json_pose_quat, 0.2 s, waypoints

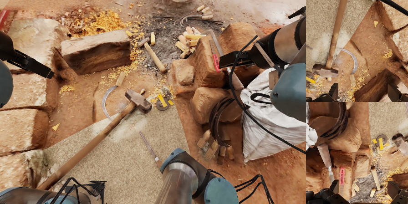R 377 -306 505, 48 0 -88, -2 100 -1, 88. L 395 287 485, 29 -10 -95, 49 87 6, 87. Camera 87 4 844, 45 -11 -89, -10 -99 7
{"right": {"position": [0.377, -0.306, 0.505], "rotation": [0.249, -0.012, 0.969, -0.005], "gripper": 0.088}, "left": {"position": [0.395, 0.287, 0.485], "rotation": [0.156, 0.253, 0.955, -0.009], "gripper": 0.087}}

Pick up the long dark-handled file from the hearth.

{"left": {"position": [0.415, 0.272, 0.475], "rotation": [0.123, 0.412, 0.901, -0.050]}}
